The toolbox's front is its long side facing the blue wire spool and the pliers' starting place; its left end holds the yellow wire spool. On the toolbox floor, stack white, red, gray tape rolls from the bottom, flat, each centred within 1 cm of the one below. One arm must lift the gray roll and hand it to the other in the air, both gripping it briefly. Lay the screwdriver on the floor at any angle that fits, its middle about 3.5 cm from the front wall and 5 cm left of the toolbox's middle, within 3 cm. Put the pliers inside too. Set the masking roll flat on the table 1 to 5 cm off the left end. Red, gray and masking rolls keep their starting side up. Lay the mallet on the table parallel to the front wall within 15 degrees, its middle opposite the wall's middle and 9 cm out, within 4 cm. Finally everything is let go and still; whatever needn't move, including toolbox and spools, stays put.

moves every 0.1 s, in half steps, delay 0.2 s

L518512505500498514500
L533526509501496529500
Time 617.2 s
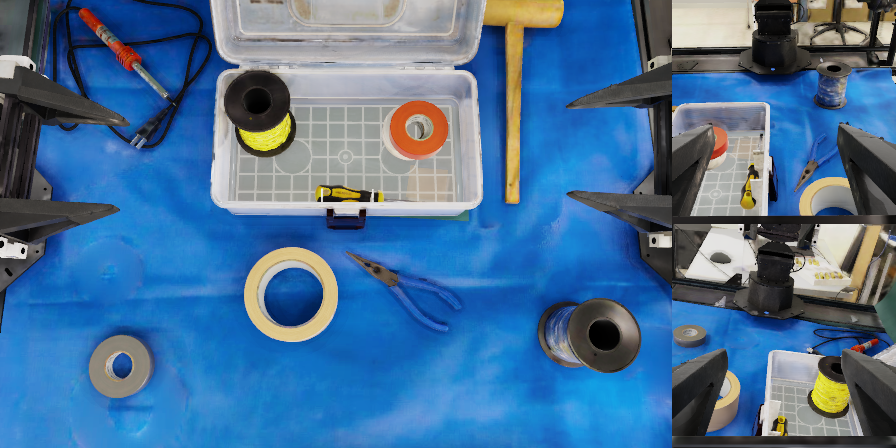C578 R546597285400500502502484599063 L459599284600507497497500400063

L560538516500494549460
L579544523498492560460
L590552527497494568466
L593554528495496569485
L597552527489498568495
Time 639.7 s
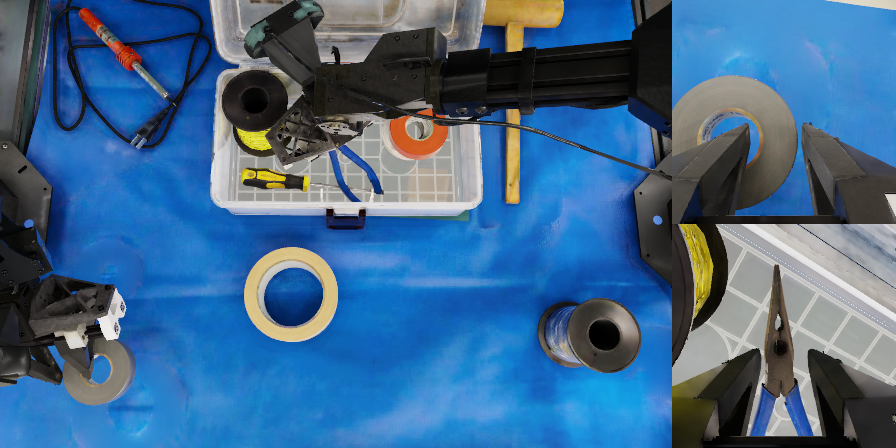C578 R499666318496597524586491550025 L431650239510574434401500484023

R499466491502498506500 L554482525500478500490
R504446488517492520500 L596468547502462499490
R509428489532486531500 L623462561503452500490
R510432486541474545500 L639458569502446499490
R511446485542466549500 L643456571502444499490
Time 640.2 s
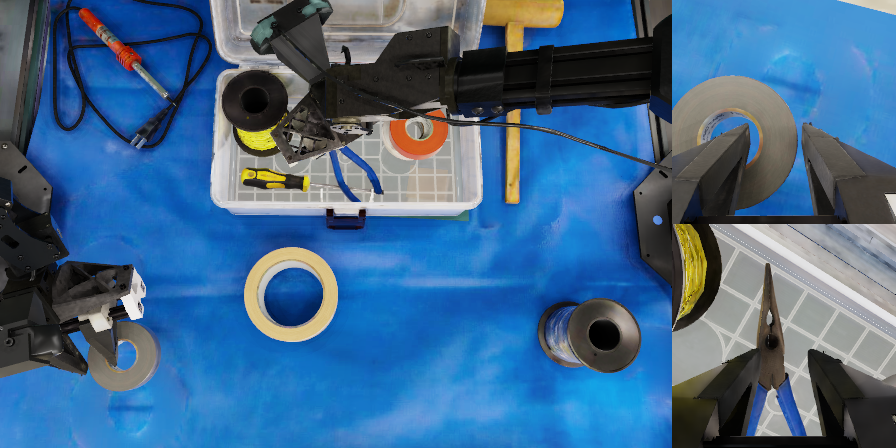C578 R500661318488594532586494551025 L444645245522574437406499466023

R519458489528458551475 L643456571502446499490
R528464491516452550475 L643454571502446496490
R537468494499450544489 L644454573502446496490
R545474498485452535500 L645452574502446496490
R547480501476458522500 L629456569503452498490
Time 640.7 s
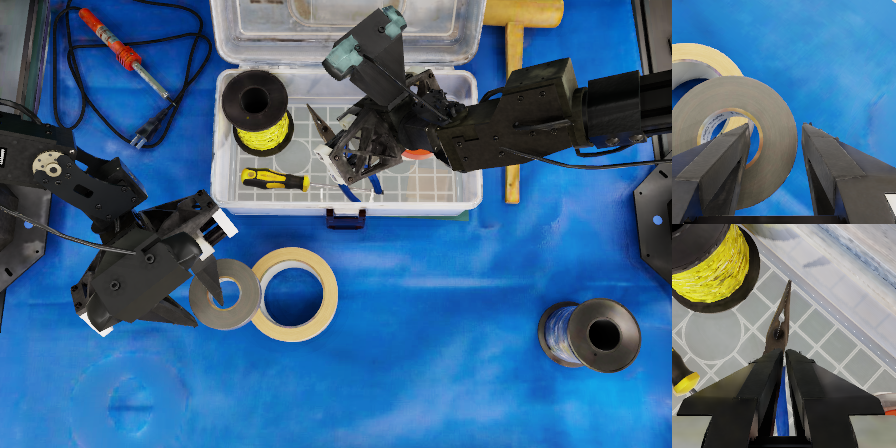C578 R504651316443573538567514573000 L475636259545575451429497430023

R537484501476466512500 L614458562504458495490
R530490498482476503500 L571472538505476494490
R535492495479472488500 L551476531505482494490
R545490498475464478500 L548476530504482495490
R554488504481462462500 L535478522504488495490
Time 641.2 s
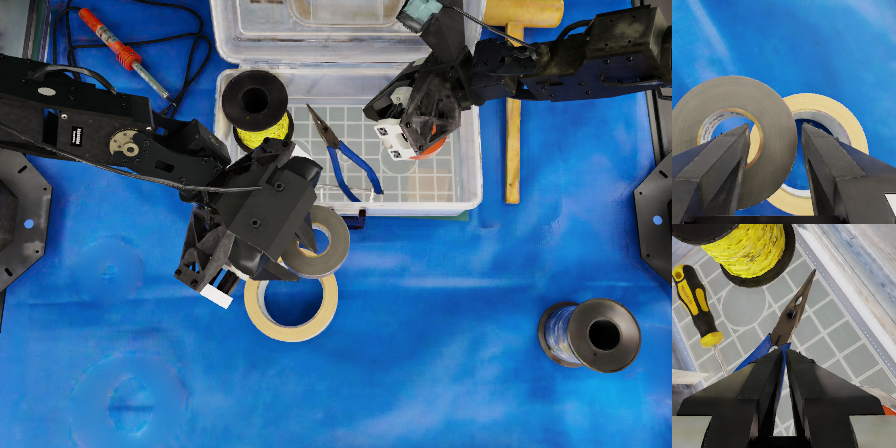C578 R511648315430571509547536581000 L496631269556576466451497413023

R554482511487464450500 L520482515504494495490
R545484508502468440500 L510488510
R537490508511472436500 L509486509
R529502507522478433500 L507486507
R520508501527482434500 L506488508
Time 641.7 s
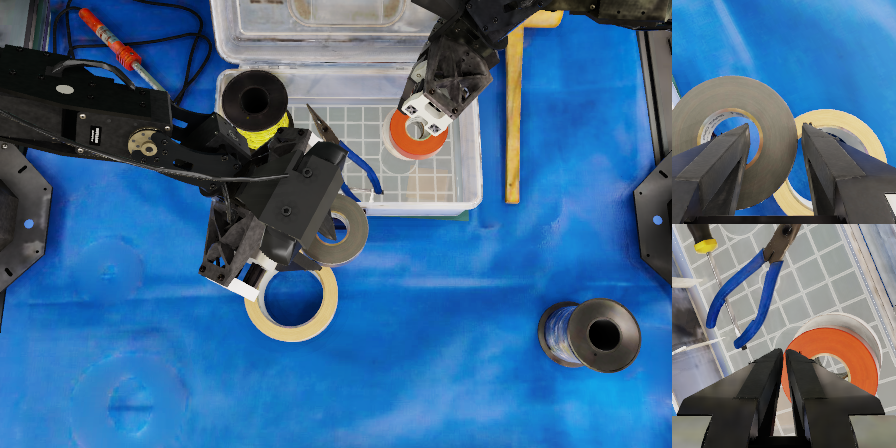C578 R522645316462591487540529587000 L500630271557576470455498411023

R512518499524486447500 L505488507
R504526499519490460500 L503490505
R500528500508496477500 L502490503
R496528498502498489500 L501492502
R493518497 L500494503
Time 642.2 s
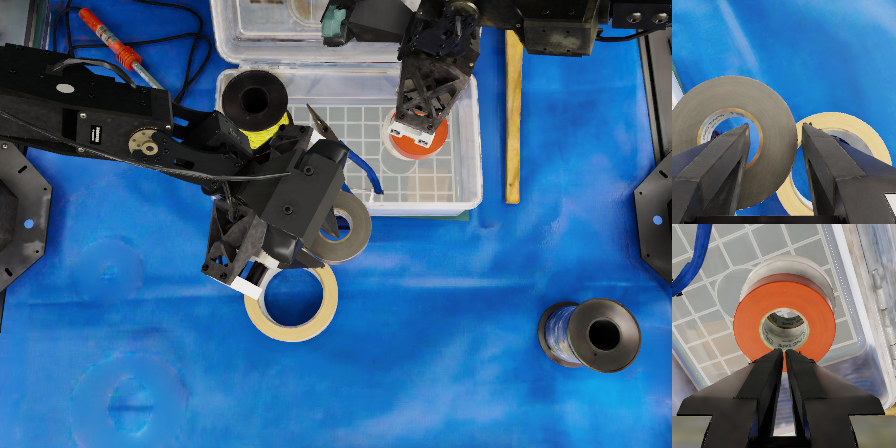C578 R526649317500600499538501593000 L500629271558576471456499410023

R492508496 L500492500
R491502494 L500494500
R490500497
R490500497
R492500496
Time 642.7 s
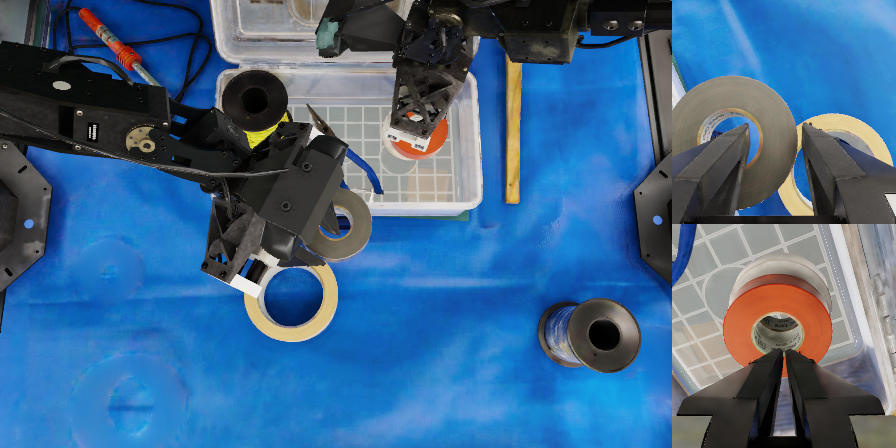C578 R527651317502600499538500593000 L500629272559575471456500410023

R494500495
R494500495
R495500496
R500500500
hold
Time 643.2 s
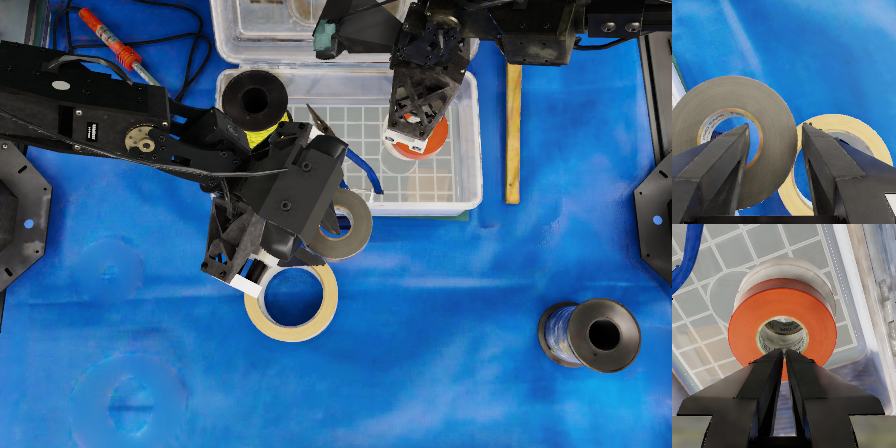C578 R526651317501600499537500593000 L501628272559575471456500410023

hold
R505512497
R508524494
R513534494
R513540494
R511540495
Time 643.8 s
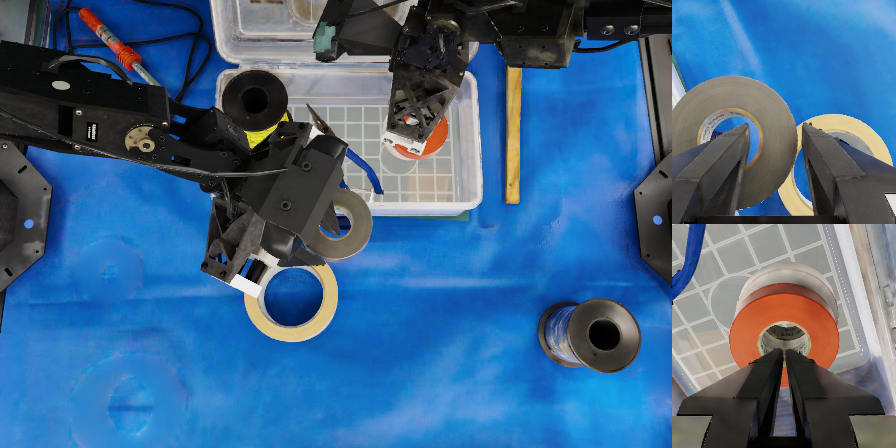C578 R526654316500600499537501593000 L501628272559575471456500410023

R509538496
R508532497
R508524497
R509516496
R508510497
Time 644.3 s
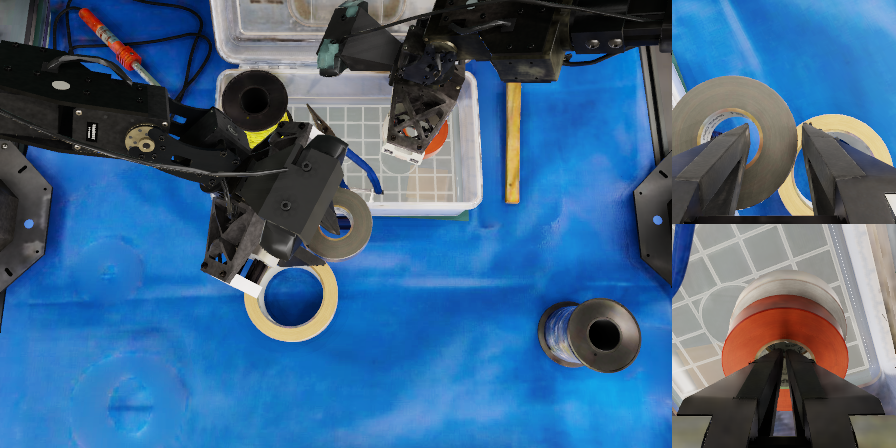C578 R526660316500600499537501593000 L501628272559575471456500410023

R503508500
R495506503
R492502506
R489498508
R491498509
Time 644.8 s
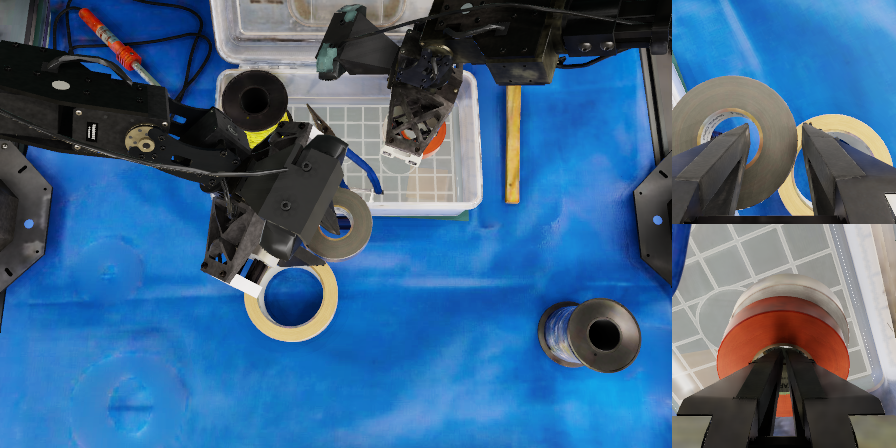C578 R525661316501600499537501593000 L501628272559575471456500410023

R491498509
R496500508
R499500506
R501500504
R502500503
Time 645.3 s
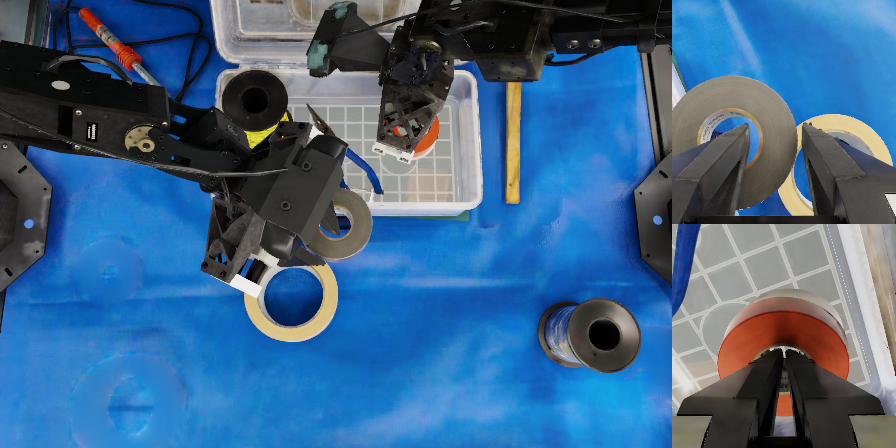C578 R524661317501600499537501593000 L501628272559575471456500410023

R502500503
R502500503
R502500503
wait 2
R503486500
R504470502
R499434488498512511500
R493402476497524524500
R488396448494538536537
R487412426490546541537
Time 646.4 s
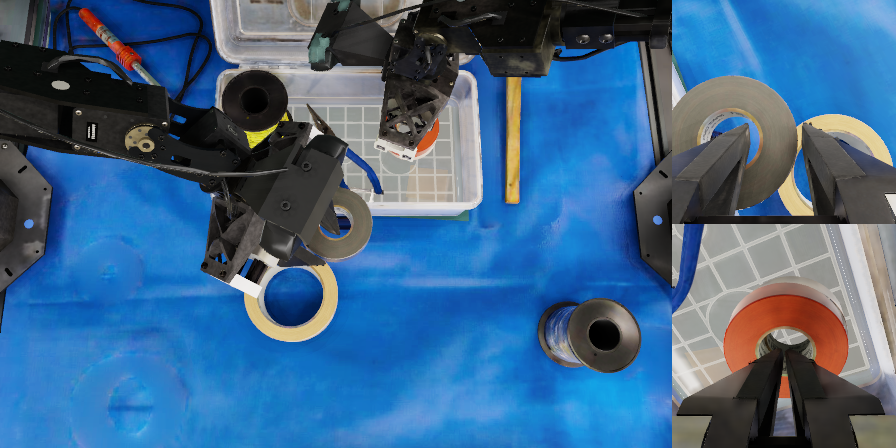C578 R523652316496600498543503590000 L501628272559575471456500410023

R482422408490546546526
R482426401489546547507
R482428401489546547500
R482430405490546546500
R485438415493540542500
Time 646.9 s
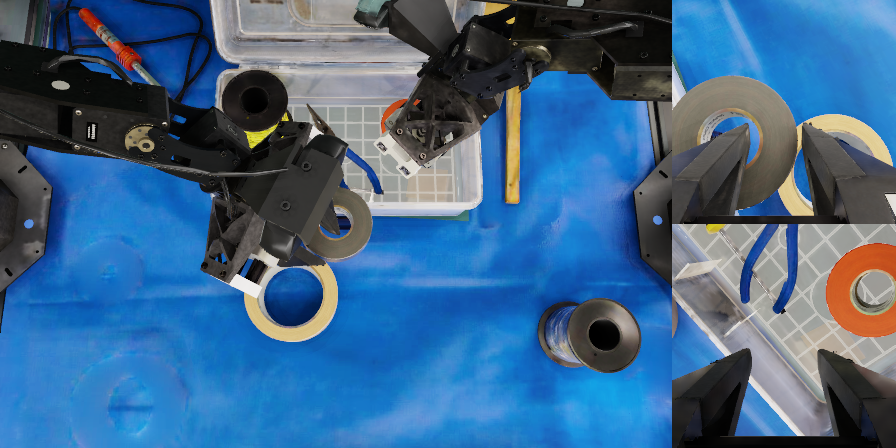C578 R519634299463593500570528565036 L501628272559575471456500410023

R485442420495534538500
R484462438497532534500
R480476451499530533500
R475502471500518522500
R471520486504506512500
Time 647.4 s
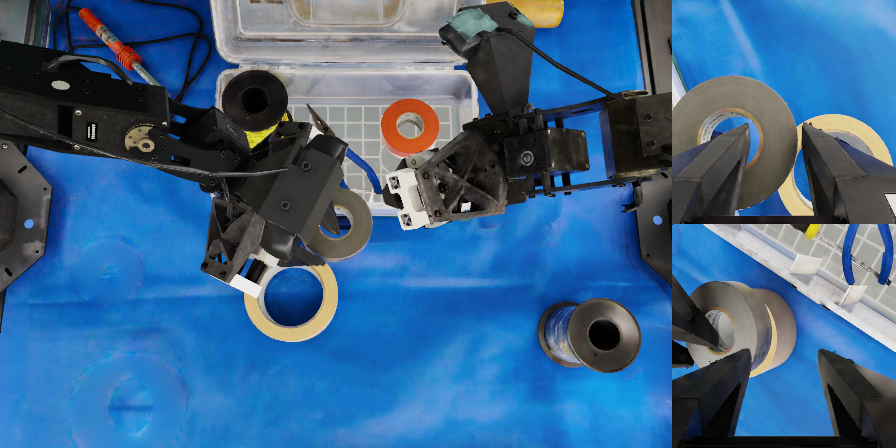C578 R515623283439579511576553537036 L501628272559575471456500410023

R474530498
R480532502
R490522502
R494512499
R498510501
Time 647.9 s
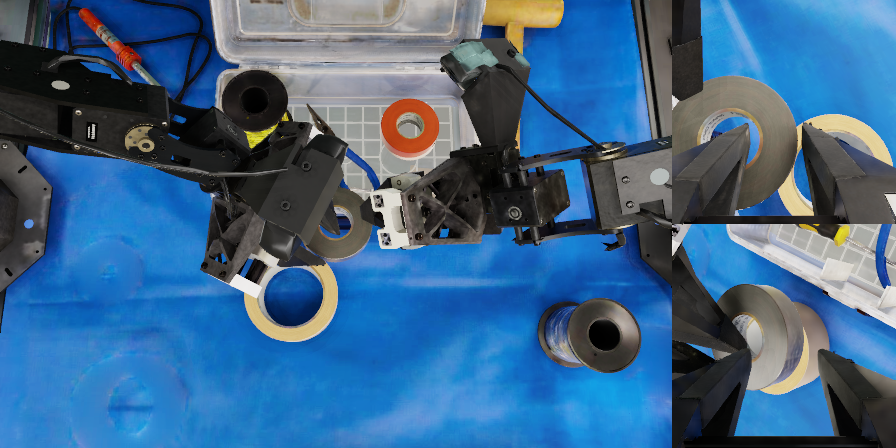C578 R510626281435575513574557535036 L501628272559575471456500410023

R498508501
R498508501
R498508501
R500506500
R501504502
R500502500
hold
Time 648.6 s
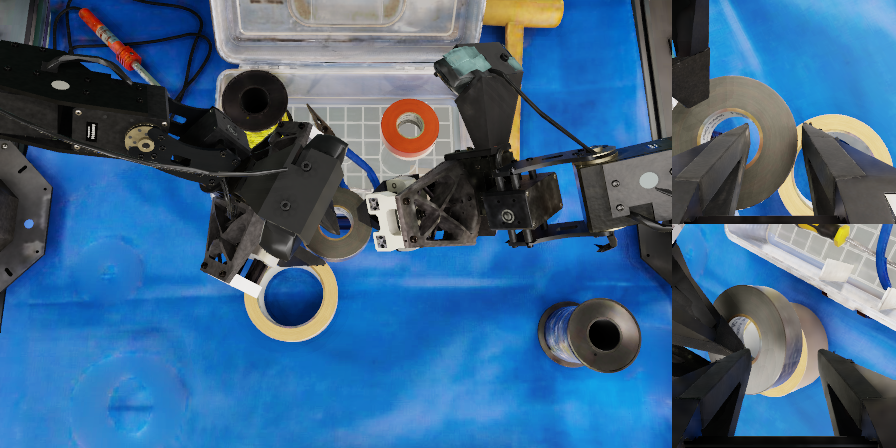C578 R510627281436575514574557536036 L501628272559575471456500410023

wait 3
R493506500
R487512499
R483514500
R480510502
R478508503
R480508507
R486510508
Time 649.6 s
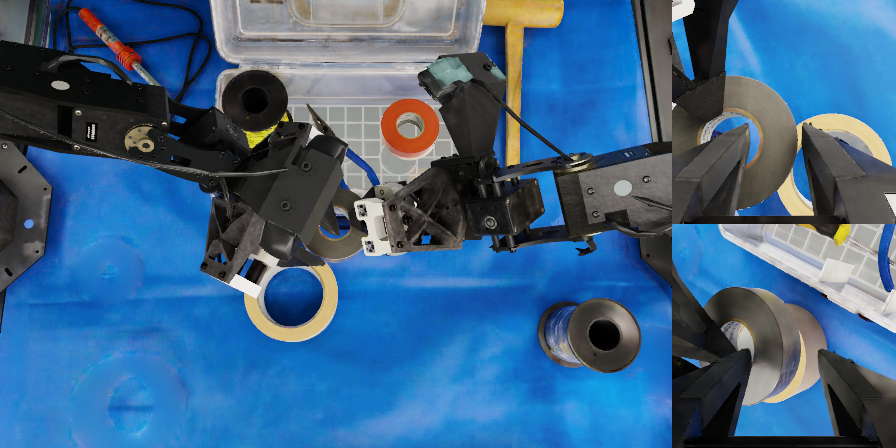C578 R507630281436576513574556536036 L500629272559575471456499410023

R489504505
R492500503
R494498502
R497496502
R497494502
